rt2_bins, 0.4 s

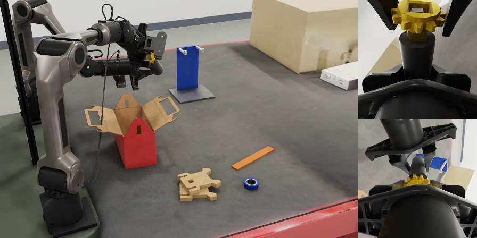R 354 55 249, 54 58 -61, 34 51 79, 47. L 387 108 201, 99 -11 -7, -12 -63 -76, 38. Camera -63 -1136 692, 35 81 -47, 92 -40 0

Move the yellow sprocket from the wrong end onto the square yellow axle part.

0 131 134 122 128 128 128 135 128 128 128 128 128 128 182
